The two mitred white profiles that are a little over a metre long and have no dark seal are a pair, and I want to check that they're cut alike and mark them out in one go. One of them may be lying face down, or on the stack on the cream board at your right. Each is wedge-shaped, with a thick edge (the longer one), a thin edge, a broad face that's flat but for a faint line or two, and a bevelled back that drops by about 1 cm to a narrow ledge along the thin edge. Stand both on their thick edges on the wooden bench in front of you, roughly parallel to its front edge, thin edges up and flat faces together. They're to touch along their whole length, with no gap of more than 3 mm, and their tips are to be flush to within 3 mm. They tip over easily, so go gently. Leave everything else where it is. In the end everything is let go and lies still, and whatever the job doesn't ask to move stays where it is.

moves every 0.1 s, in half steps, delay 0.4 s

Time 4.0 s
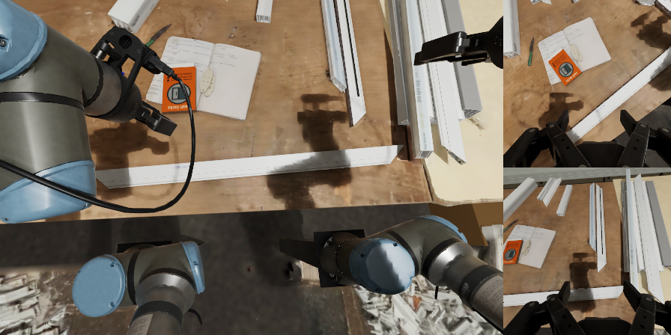C573 R587585329497587550600501503087 L450613312507595532583512446088

L526520496497510503500
L526520496497510503500
L520516498498508501500
L520516498498508501500
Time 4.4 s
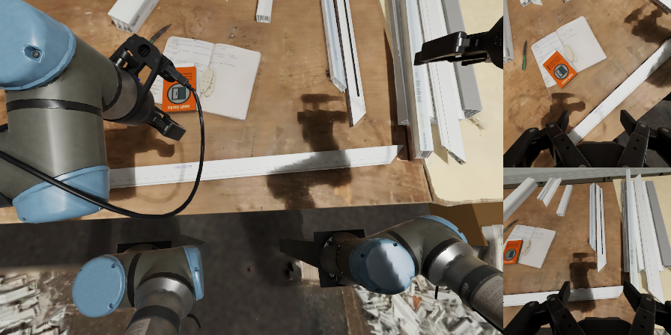C573 R587585329497587550600501503087 L455616311507595530580513441088

L521516498498510501500
L528520496497512503500
L526522497499512504500
L526522496499510504500
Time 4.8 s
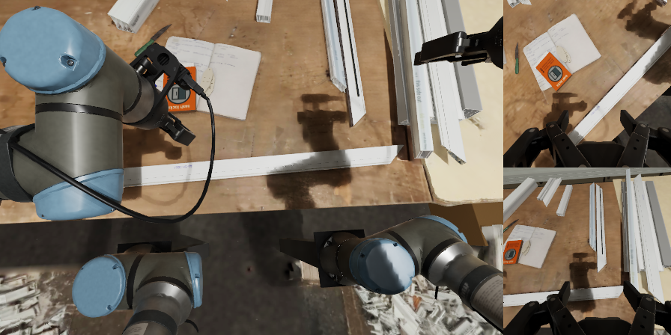C573 R587585329497587550600501503087 L459620311507596528576513436088

L526522497497510503500
L526520496497510503500
L520516498497508503500
L520516498499508504500
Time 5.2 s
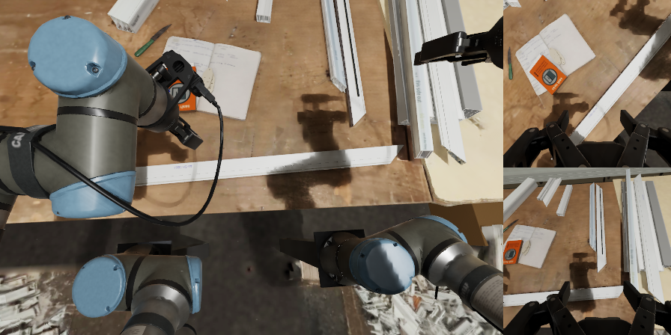C573 R587585329497587550600501503087 L464624310508596526571513430088

L520518498497508503500
L526520497498510501500
L526522496497512503500
L526522496497512503500
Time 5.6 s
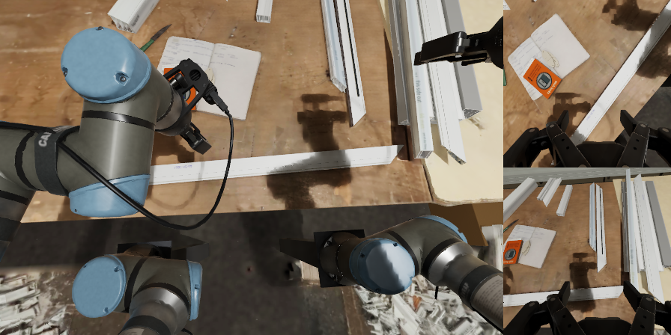C573 R587585329497587550600501503087 L468627309507597524567513427088

L525522495499512504500
L524522497497510503500
L520518498499508502500
L519518500497508503500
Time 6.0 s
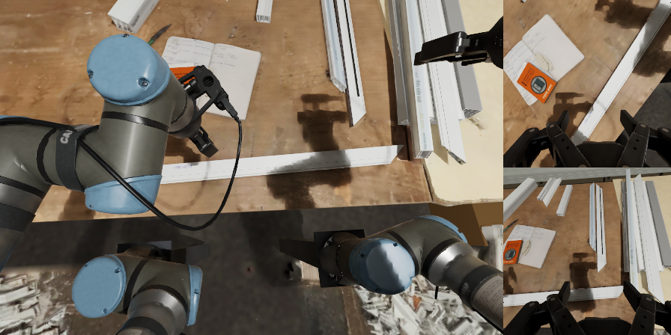C573 R587585329497587550600501503087 L473630309507597522561513422088

L520518498499508502500
L524524497497512503500
L524522497499512504500
L524524497497512503500
